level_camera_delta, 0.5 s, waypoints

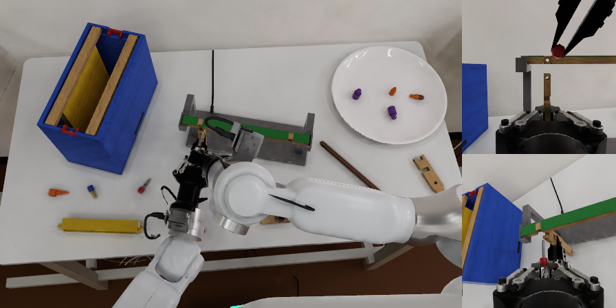R -70 859 384, -32 76 57, 85 49 -18, 12. L -67 947 461, 19 0 98, 98 0 -19, 10. Camera 1081, 0 91 40, 100 0 0

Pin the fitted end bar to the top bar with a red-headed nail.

R491496502501498501488 L500500500500500500490
